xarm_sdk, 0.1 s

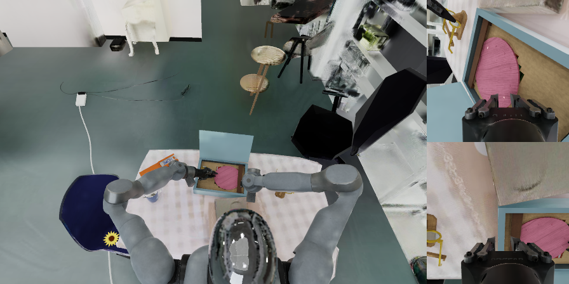R 498 -133 120, 42 -4 -91, 11 99 0, 29. L 600 47 61, 31 -72 -62, -25 56 -79, 23. Camera -114 61 1258, 63 0 -78, 2 -100 1
right.set_servo_cartesian([497.8, -132.9, 119.6, 179.8, 24.8, 173.7])
right.set_gripper_position(242)
left.set_servo_cartesian([599.7, 46.6, 60.6, -128.0, -0.5, -156.4])
left.set_gripper_position(192)

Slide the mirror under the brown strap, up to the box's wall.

right.set_servo_cartesian([497.6, -132.8, 119.4, 179.8, 24.8, 173.7])
right.set_gripper_position(248)
left.set_servo_cartesian([603.8, 63.3, 58.6, -128.0, -0.3, -156.3])
left.set_gripper_position(197)
